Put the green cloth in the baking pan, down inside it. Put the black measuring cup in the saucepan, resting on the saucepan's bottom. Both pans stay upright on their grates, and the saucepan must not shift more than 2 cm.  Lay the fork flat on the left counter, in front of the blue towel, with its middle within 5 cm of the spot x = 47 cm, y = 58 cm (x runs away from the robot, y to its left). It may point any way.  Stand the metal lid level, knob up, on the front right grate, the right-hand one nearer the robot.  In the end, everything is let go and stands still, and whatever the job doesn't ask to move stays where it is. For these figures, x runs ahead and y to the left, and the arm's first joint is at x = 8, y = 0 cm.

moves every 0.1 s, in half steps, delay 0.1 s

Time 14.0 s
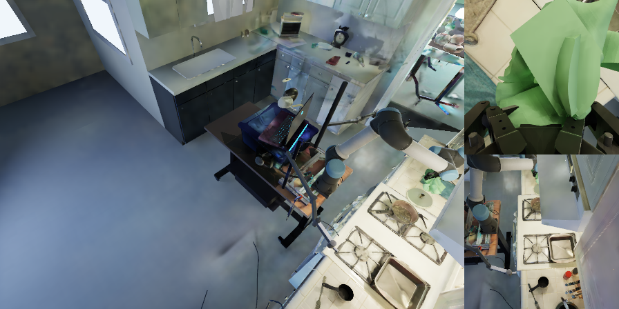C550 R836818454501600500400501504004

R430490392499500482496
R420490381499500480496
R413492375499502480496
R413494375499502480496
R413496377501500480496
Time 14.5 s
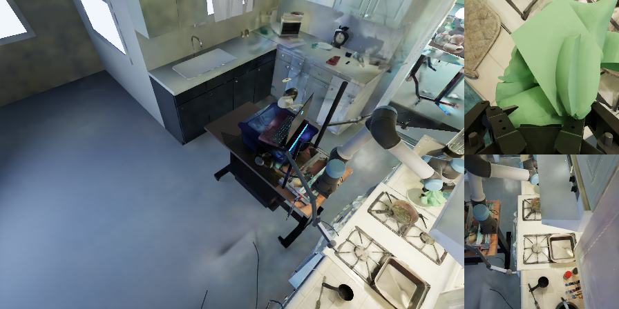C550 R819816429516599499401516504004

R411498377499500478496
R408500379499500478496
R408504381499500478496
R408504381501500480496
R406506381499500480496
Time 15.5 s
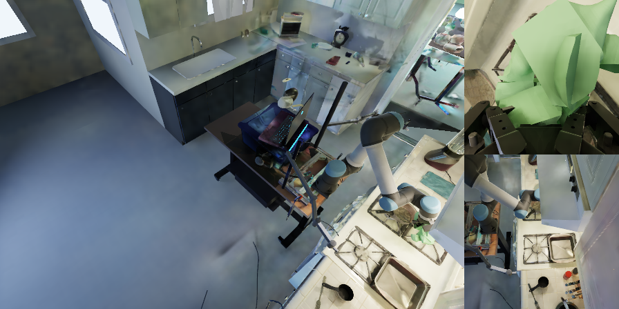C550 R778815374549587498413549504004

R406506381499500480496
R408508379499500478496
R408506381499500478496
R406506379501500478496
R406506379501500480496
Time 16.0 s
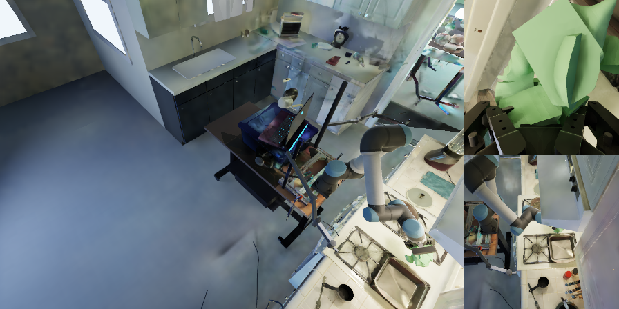C550 R757815346563578497422563503004

R406508379501500480496
R408510379499500480496
R416528391499500480496
R425544404501500480496
R453574441501502488496
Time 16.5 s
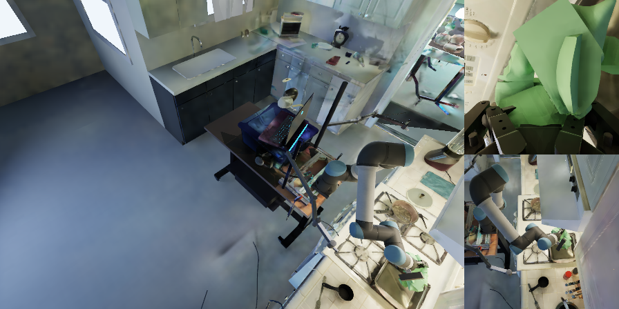C550 R737818320574567497433574502004

R476588471
R494588494
R498576498
R500558502
R500548504
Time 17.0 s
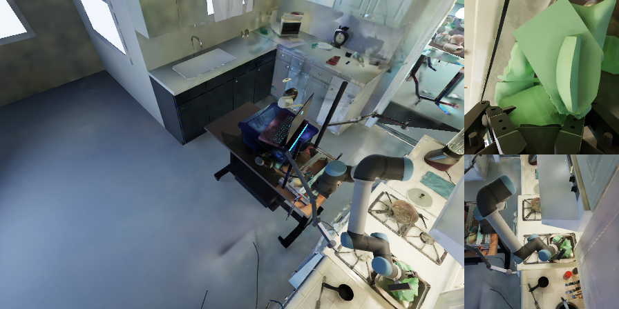C550 R732833314576564496436576502004

R500530504
R500518504
R500510504504500500540
R500508504504500500540
R500508504502500500540
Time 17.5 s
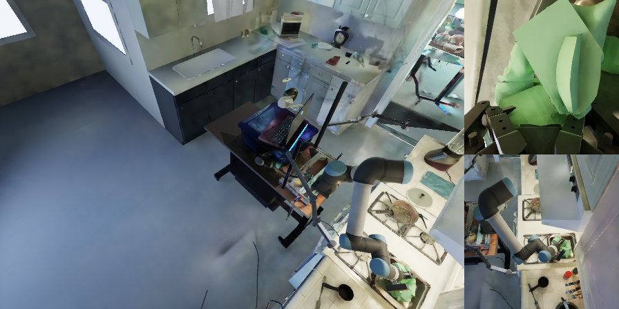C550 R732837314576565496435576502011

R500508502502500500540
R500506502502500500540
R500502502502500500528
R500500500500500500515
hold
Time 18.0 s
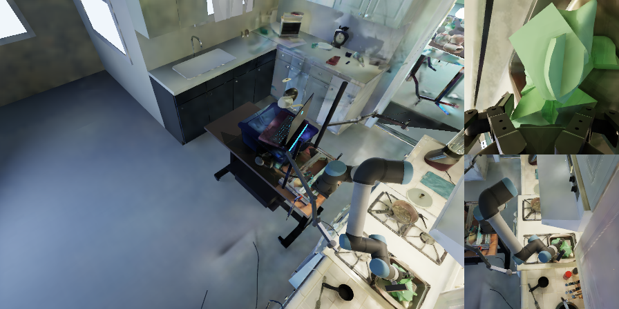C550 R732838314576565497435576503070

hold
hold
hold
hold
hold
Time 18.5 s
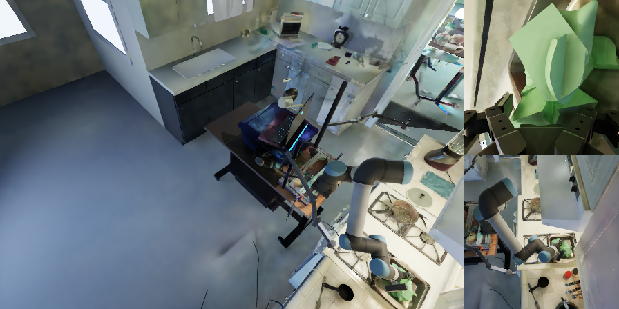C550 R732838314576565497435576503071

hold
R492490500
R484480501
R464456502
R450436501
R434422498498500500493
R430422498498500500493
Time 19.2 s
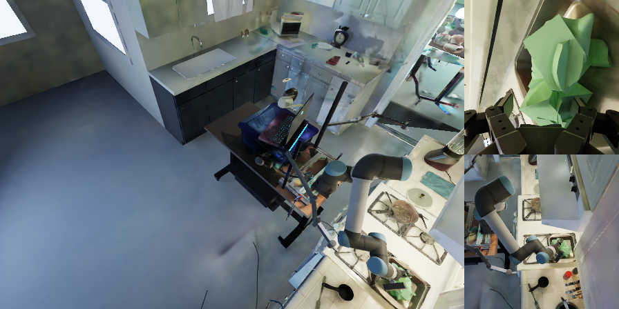C550 R726831315576564497436576503071

R414438495492486508490
R402454493487474517500
R381478485478456529493
R369492483476448535500
R359504480474442537492
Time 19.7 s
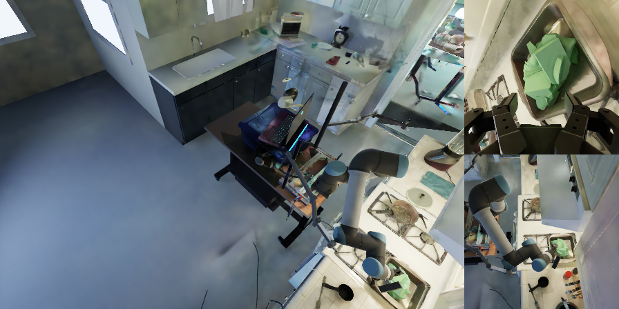C550 R704820313568573505428568484059

R359506480474444537495
R357508480476446535492
R355508478478448533500
R355514478478450531492
R355520478478450533500
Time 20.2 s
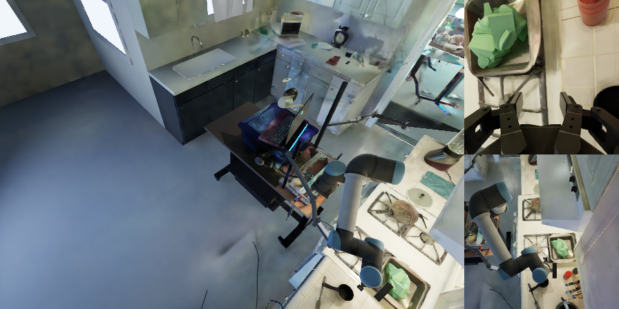C550 R672821309540591513429540442048

R365528481476448533492
R373532481478446535500
R393540484478448533500
R407546487480450533500
R438540493485462523500
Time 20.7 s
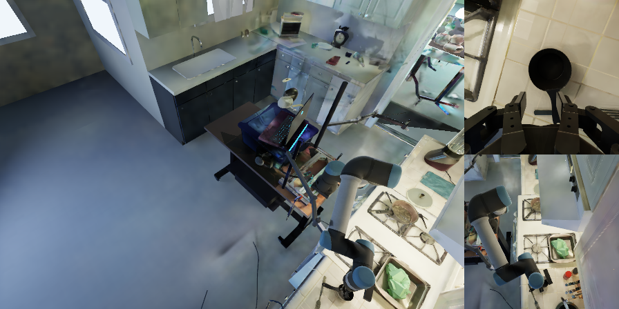C550 R643828304510599506453510412040

R462532498489472517500
R486518501496488508500
R494510504
hold
hold
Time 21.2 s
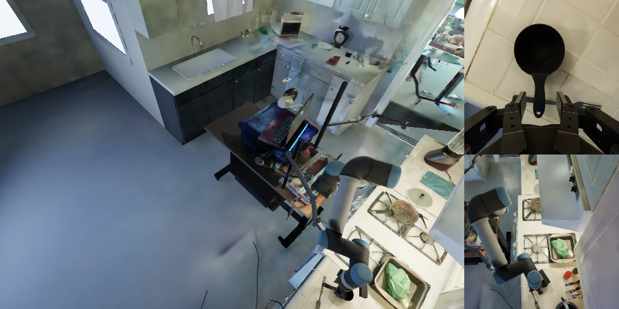C550 R637832303500600500467500405040

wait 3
R500510502
R500518502
R502536502
R502548504
R502550504
R500542502
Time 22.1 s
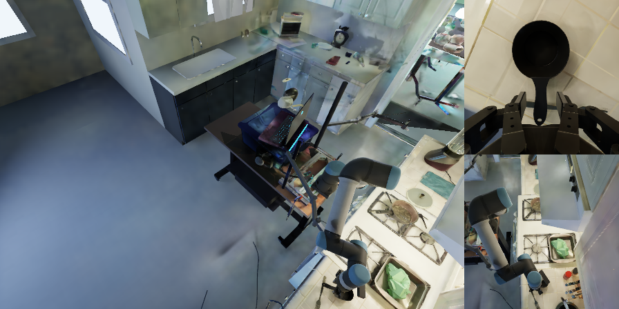C550 R637839304499600500467500405040

R500530500
R500524500
R500514500
R500508502
R500504502500500498460
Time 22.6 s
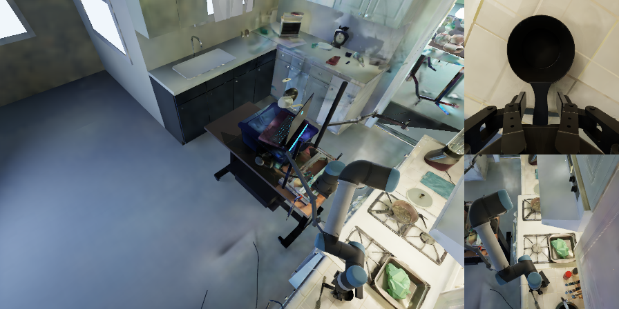C550 R637844304499600500467500405040

R500502502500500498460
R500502500500500498462
R500502500500500500478
R500500500500500500481
R500500500500500500481
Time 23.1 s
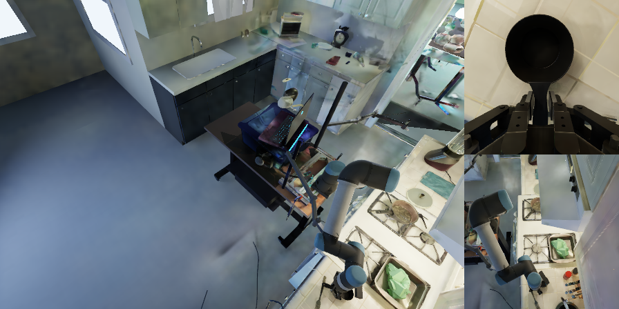C550 R637844304500600500467500406019

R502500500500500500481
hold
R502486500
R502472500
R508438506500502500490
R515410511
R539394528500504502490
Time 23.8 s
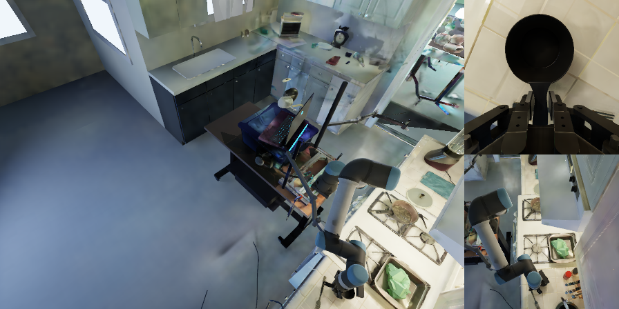C550 R638838305500600501467501406019

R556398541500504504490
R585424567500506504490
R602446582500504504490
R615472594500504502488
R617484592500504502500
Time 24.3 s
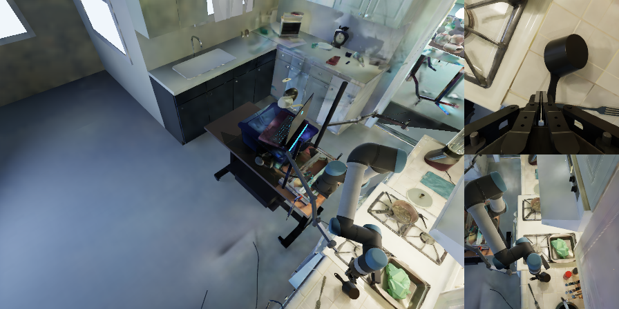C550 R654821319498600502464501407001

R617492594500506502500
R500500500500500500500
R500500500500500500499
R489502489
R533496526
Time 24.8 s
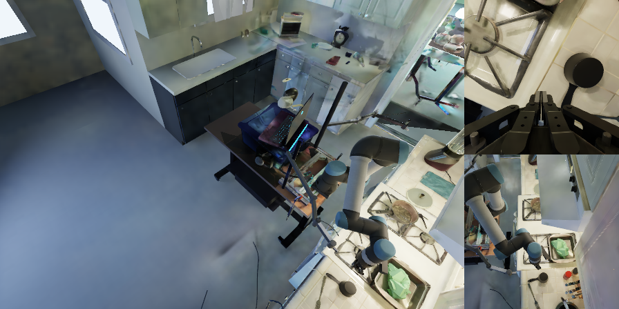C550 R666821328498600503463502407001

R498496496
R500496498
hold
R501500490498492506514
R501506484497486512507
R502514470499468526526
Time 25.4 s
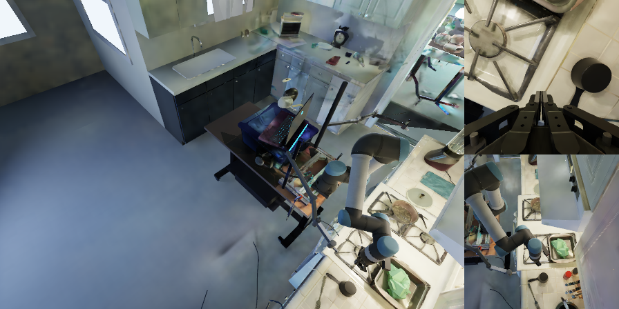C550 R668821329496600502465501406008

R502520460498456534514
R505526450498446542538
R505526448496446542525
R503530450496446542540
R501532454498446542527
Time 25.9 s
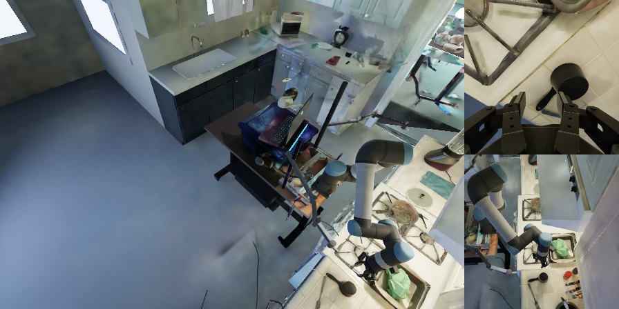C550 R668826319469595493501493400046

R498536458498446542535
R496538462498446542521
R492540470498446542516
R487542475500448542505
R489534483500458534500
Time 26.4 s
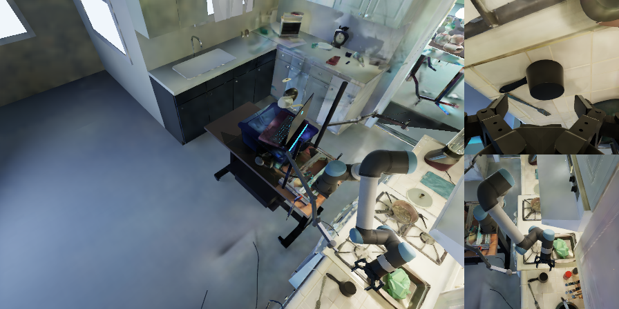C550 R667833310446579472544498410084

R491528489501468524500
R496516496499484512500
R500510500502494504500
R502504502
R502504502
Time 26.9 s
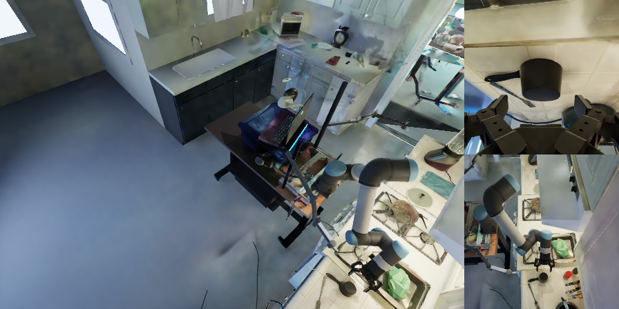C550 R665837308441571462559505419084

hold
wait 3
R494510496502500498500
R486518491504500494500
R477530485506500492500
R471538480507498490500
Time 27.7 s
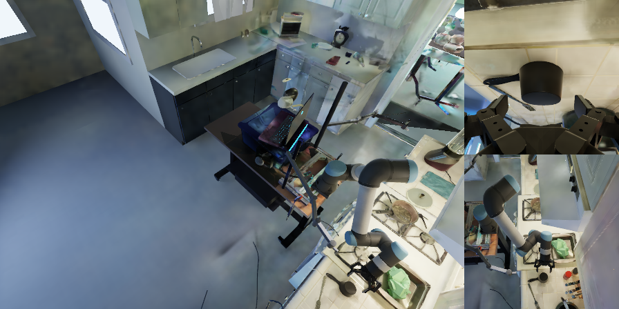C550 R664839307443573463559505420084

R469540480504498494500
R471536482
R479524487
R485518489
R490508493
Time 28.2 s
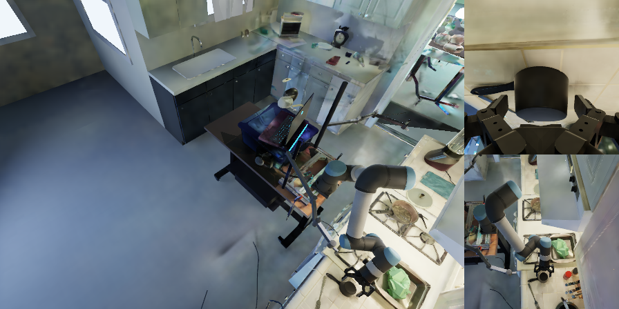C550 R659847304446576464560505420084

R494504496
R496498498500500500460
R498498498500500500460
R498498498500500500460
R498498498500500500460
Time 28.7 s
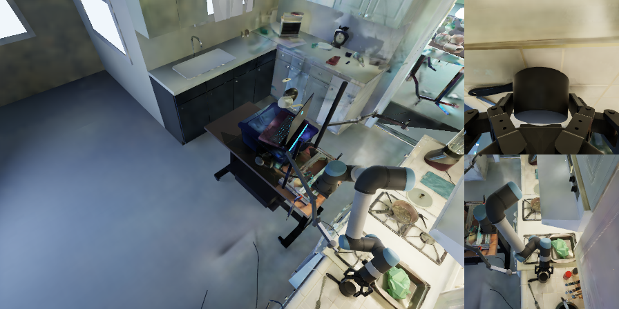C550 R658848303446576464560505420069

R498500498500500500460
R500500500500500500460
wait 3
R500488500504502492490
R502476502509502482490
R498458500518504467490
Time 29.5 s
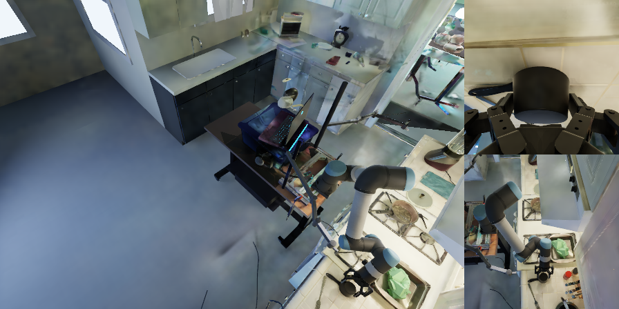C550 R658847303448578466560505420069

R494450498524506457490
R492460498527508449490
R496478500527508447490
R498492500527508447490
R498492498529510447490
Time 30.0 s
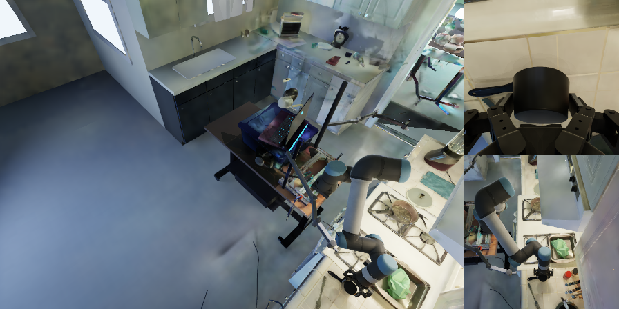C550 R657841303479597486557501418069

R498494498529508447490
R498496500529508447490
R498498500529506447490
R498500500529508447490
R498502500529508447490
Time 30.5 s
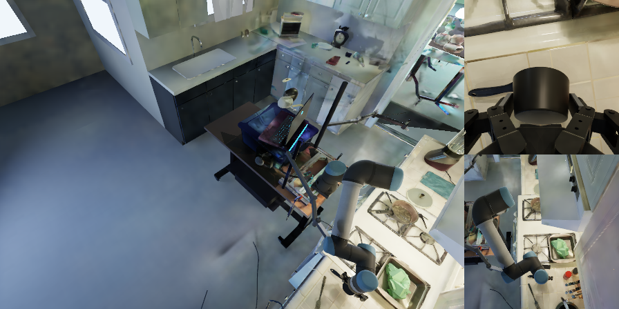C550 R657840304520597509552497414069

R498502500531508448490
R498502500531506448490
R498502500529506447490
R496510500529506447490
R494514498529508449490
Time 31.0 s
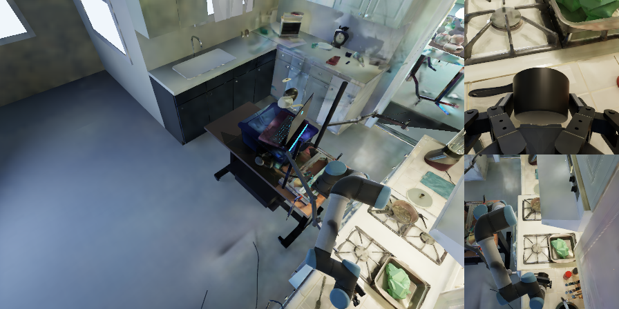C550 R657839304559576528546498411069

R494522498524506455490
R496524498520506463490
R498518500511502479490
R500510500504502492490
hold
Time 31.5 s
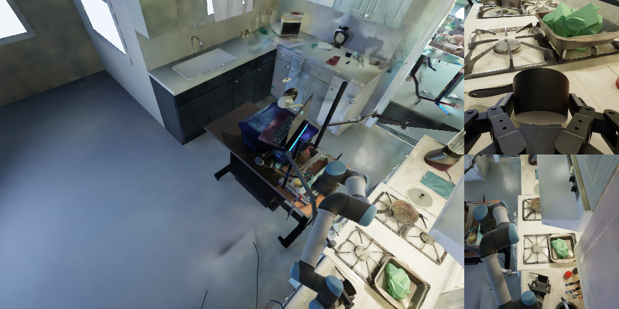C550 R656843303578551536542500409069

hold
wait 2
R500502500
R500508500
R500514500
R500518502
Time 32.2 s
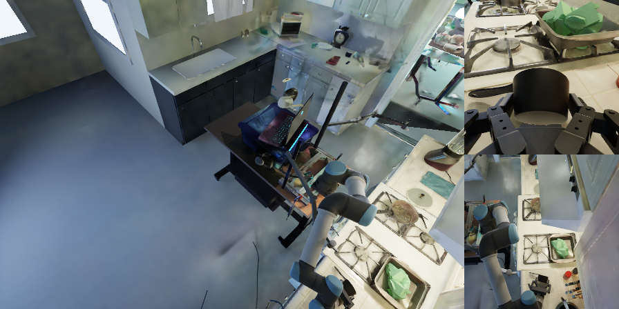C550 R656844303578551535542499409069

R500514502
R500508502
R500506502502500498516
R500504502502500498516
R494496500497500510516
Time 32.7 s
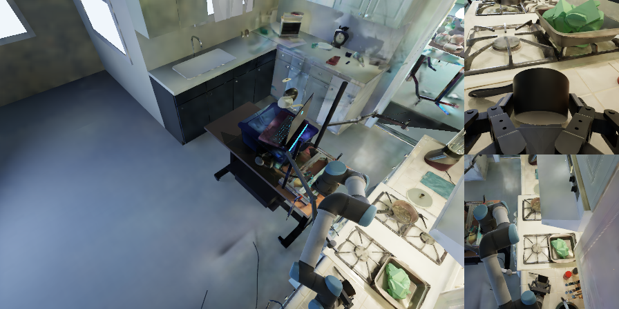C550 R656845303578551535542499409071

R488488495491500524511
R488482495482500541500
R494480496477500551500
R498484500475500559500
R500488500473500561500
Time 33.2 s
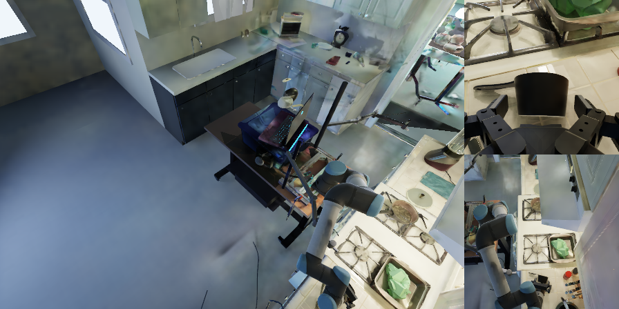C550 R654843303562573528541500409085

R502492500473500559500
R504490500473500559500
R504490500475500559500
R504492502473500559500
R506492502473500559500
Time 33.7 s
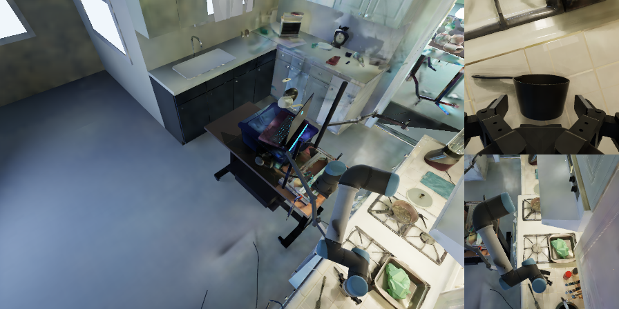C550 R654842302521597509542500409085

R508492504473500559500
R510492505475500559500
R510494505473500559500
R510496505477500551500
R510498505480500541500
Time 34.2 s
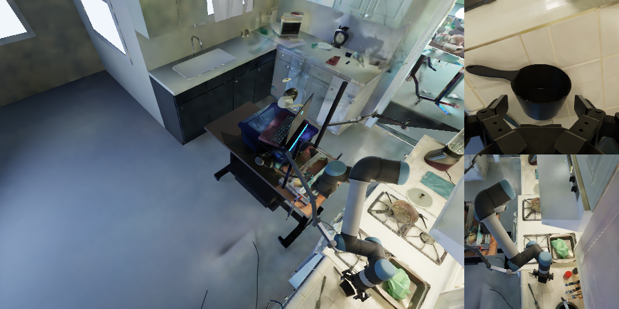C550 R655841303475596488542500409085

R506498504491500522500
R506502504496500508500
R504502502
hold
hold
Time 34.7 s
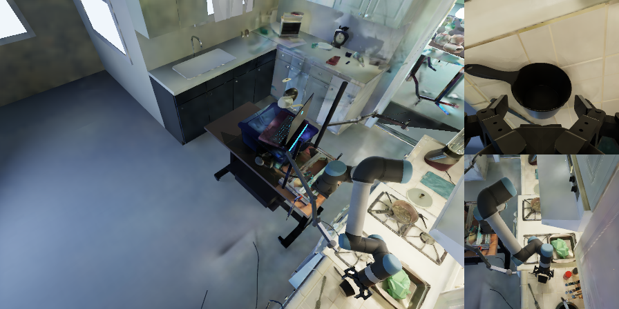C550 R655841303462591482542500409085

hold
R498506498
R494514498
R492522496
R490524495
R490522495
R490518495
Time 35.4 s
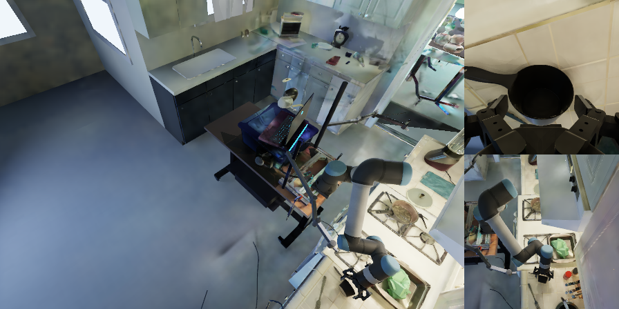C550 R654844303462591482542499409085

R494512498
R496506498
R498502500502500500460
R498502500502500500460
R498502500500500500460
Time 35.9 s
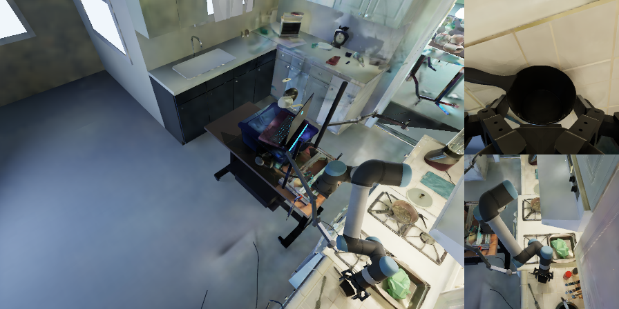C550 R654846303462591482541500409077

R498502498500498500460
R500502500500500500460
R500502500502500500460
hold
hold
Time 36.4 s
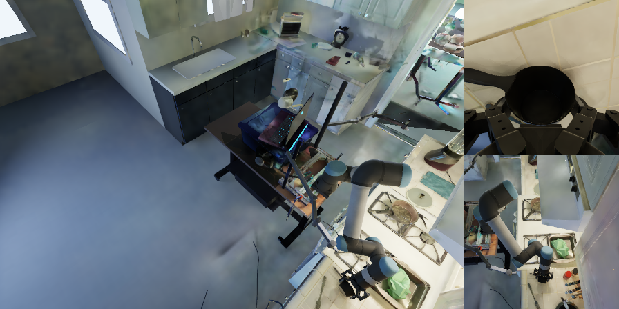C550 R653846302462591482541500409071

hold
hold
R500488500505500490490
R502474502509500480490
R500470500518500461490
R500472498523500451490
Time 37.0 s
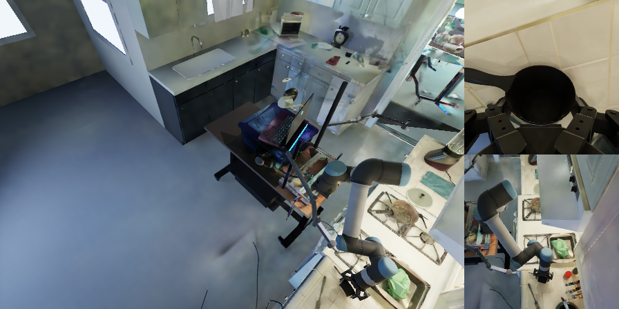C550 R654844303470594487541501409071

R498480496525500441490
R500486498523500441490
R500494498525500441490
R502494498525500441490
R502496498525500441490
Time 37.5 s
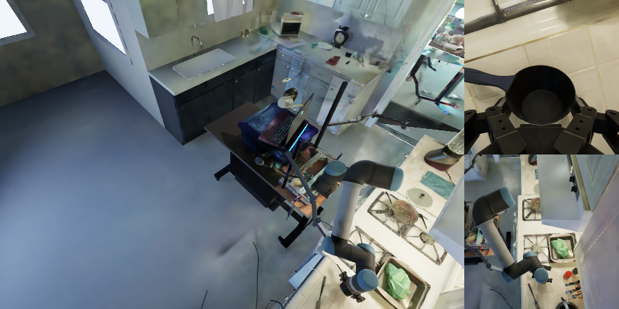C550 R654841303515599507541501409071

R500496498525500441490
R500498498525500443490
R500498498525500443490
R498512498523500445490
R496524496523500447490
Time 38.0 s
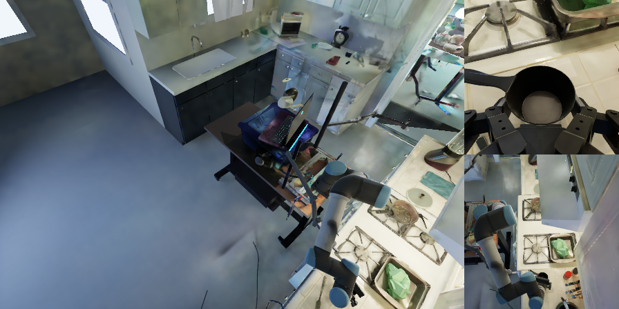C550 R655841303557578526541501409071

R496532496516500461490
R498528498512500473490
R498522500505500488490
R498518498
R498510498
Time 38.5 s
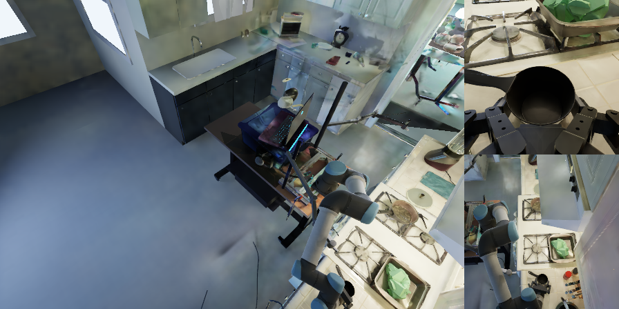C550 R655847303574558534542500409072

R498504500
hold
hold
R498500500500500500514
R498500500500500500513
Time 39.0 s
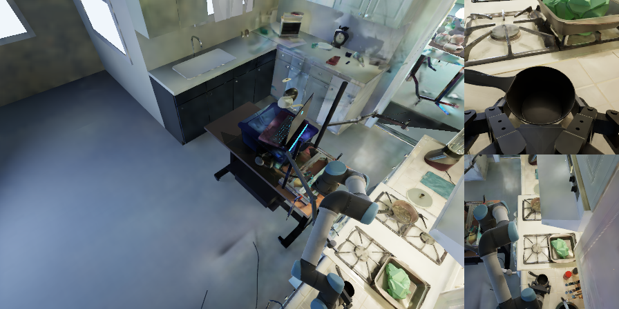C550 R655848303574558534542500409072

R498500500500500500513
R498500500500500500508
hold
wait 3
R490490495
R482482491
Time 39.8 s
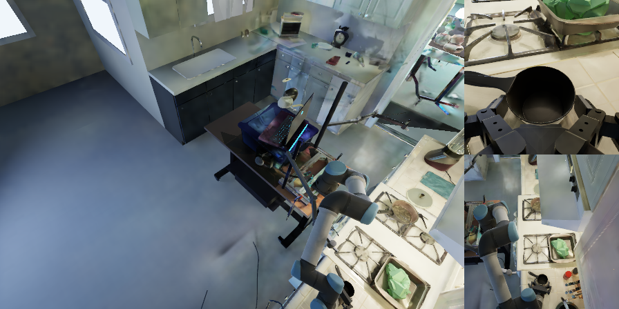C550 R654848303574558534542500409085

R465462486
R457450484
R464450492505520512495
R480460501511542525495
R493466512518562537489
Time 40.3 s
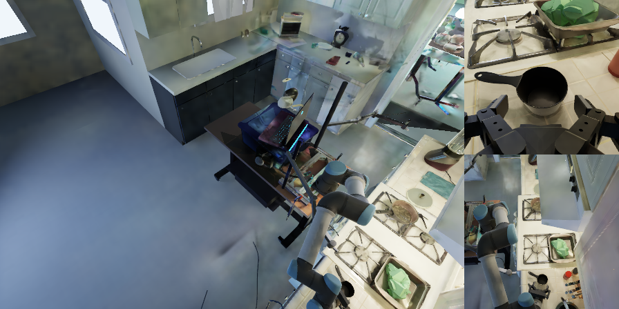C550 R647840300573561530535504407082

R497466510520568541494
R503468516522572541489
R505468518520572541494
R507472522520572541489
R507476522520572543494
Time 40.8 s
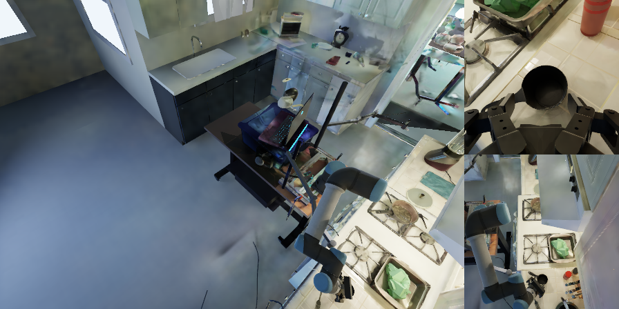C550 R647834304560580504478522405068

R511482527520570541488
R511484527520570541493
R512492533520570541488
R512494535520570541494
R514502539520570541488
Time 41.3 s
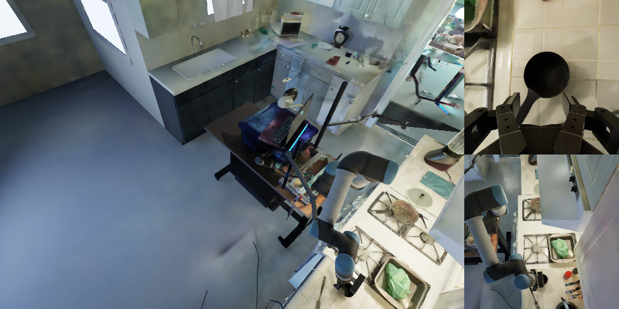C550 R648832310529596494425518436052

R516504539520570541493
R514506533516556533491
R511502525511542525500
R507500512505520512500
R506496504502508504500
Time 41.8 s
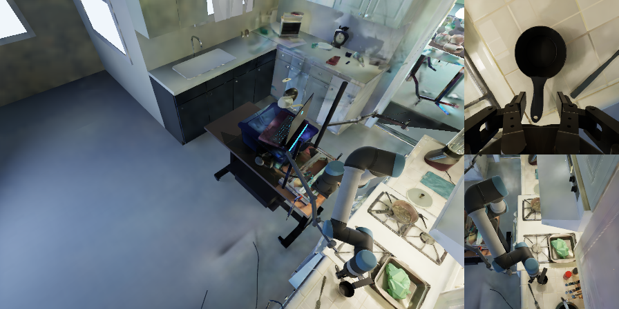C550 R650834317501600500403501476040

R504496500
R504496500
R504496500
R504496500
hold
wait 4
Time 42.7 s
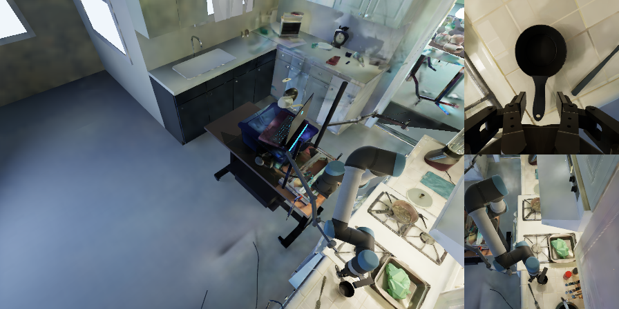C550 R650833317500600500402500478040

hold
R502508502
R502516502500502500500
R502532500500504500500
R502546500500506500500
R502548500
R502540502
R502528500
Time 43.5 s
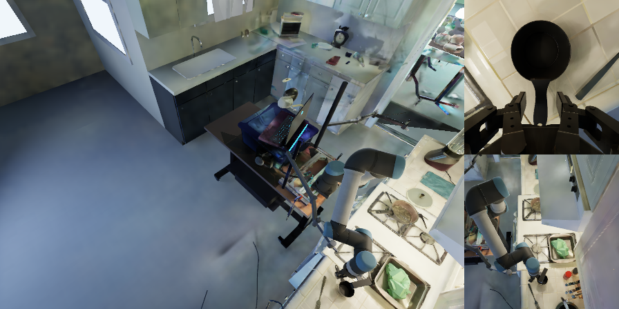C550 R651840317500600500402500481040

R502524500
R500516500
R500512500
R500508502500500500460
R500508500500500500460
